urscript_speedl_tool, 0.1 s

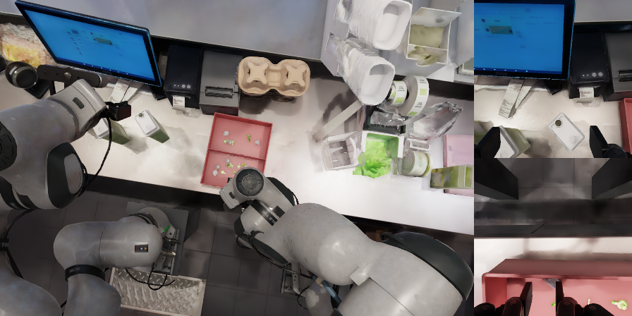R 35 1057 15, 1 100 -1, -98 1 18, 27. L -321 709 218, 5 89 46, 99 3 -16, 89. Camera 1104, 0 99 11, 100 0 0

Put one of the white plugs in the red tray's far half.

speedl(in_tool([0.002, -0.003, 0.029, 0.00, 0.00, 0.00]), a=5) # right
rq_move(179) # right
speedl(in_tool([0.000, 0.000, 0.000, 0.00, 0.00, 0.00]), a=5) # left
rq_move(1) # left
